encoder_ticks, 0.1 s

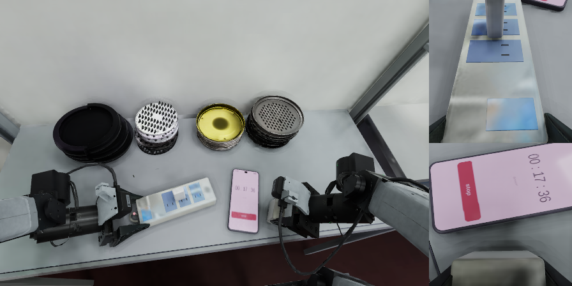R joints -25 74 28 -45 -38 -91, 187 -203 34, 24 56 -79, 91 -41 -1, 53. L joints 12 94 27 -20 60 86, 222 126 25, 19 -85 -49, -97 -23 2, 67. Camera 59 1 561, 53 -12 -84, -12 -99 6
1765,2895,2368,1538,1619,1018,53,2179,3122,2356,1817,2733,3026,67

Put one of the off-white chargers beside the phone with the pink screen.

1759,2905,2359,1551,1596,1010,13,2179,3122,2356,1817,2733,3026,26
